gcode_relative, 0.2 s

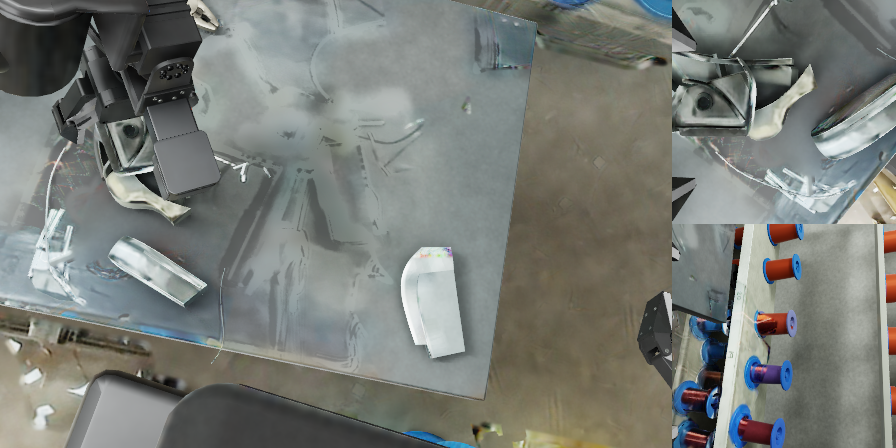R 360 -327 238, 93 26 -26, 27 -96 -1, 107. L 370 230 97, -13 17 -98, -62 75 21, 89. Camera 146 57 853, 25 -8 -97, 29 -94 15

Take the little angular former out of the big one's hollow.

T2 G91 G1 X-1.6 Y-1.5 Z-12.6 A-0.6 B0.3 C0.0 S87.2
